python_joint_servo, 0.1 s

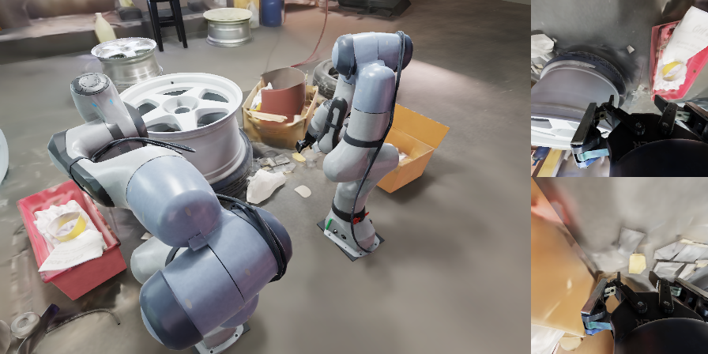R joints -16 7 -16 -162 -49 197 23, 422 -427 68, 42 -3 -91, 7 100 -1, 66. L joints 4 -61 7 -160 2 125 8, 347 354 376, 44 0 -90, 0 100 0, 88. Camera -443 348 922, 63 -39 -67, -53 -85 0
right.servo_j([-0.282, 0.121, -0.282, -2.822, -0.863, 3.443, 0.400])
right.gripper.move(0.066)
left.servo_j([0.068, -1.071, 0.114, -2.791, 0.037, 2.187, 0.138])
left.gripper.move(0.088)

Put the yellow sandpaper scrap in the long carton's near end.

right.servo_j([-0.182, 0.284, -0.300, -2.746, -0.735, 3.512, 0.357])
